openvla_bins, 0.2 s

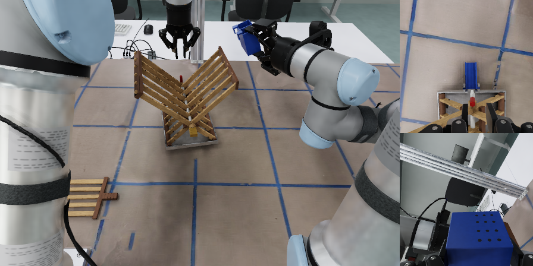R 138 -249 664, -48 -53 70, 34 62 70, 67. L -67 -271 849, -3 65 76, 98 -12 14, 24. Camera 630, 1 -70 -72

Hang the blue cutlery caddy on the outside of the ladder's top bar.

124 137 151 124 107 147 76 128 128 128 128 128 128 70
